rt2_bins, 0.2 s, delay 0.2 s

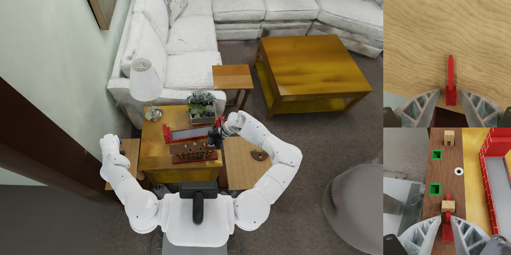R 446 -93 225, -6 50 -86, 99 11 0, 20. L 386 576 21, -11 23 -97, -90 -44 0, 26. Camera -98 8 1389, 50 1 -87, 0 -100 -1

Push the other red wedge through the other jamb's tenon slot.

0 129 124 135 128 128 128 210 128 128 131 128 128 128 255
